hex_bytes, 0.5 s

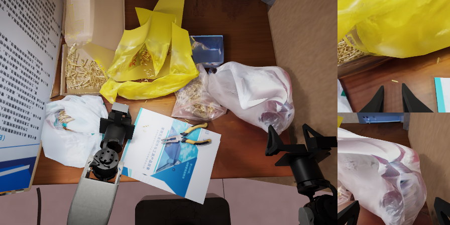R 323 549 96, -2 37 93, 100 0 3, 89. L -147 673 183, 7 52 85, 96 19 -20, 22. Camera 694, 1 97 25, 100 -1 0

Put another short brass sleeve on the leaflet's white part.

8008008008008008000328197DA879810804807BD6
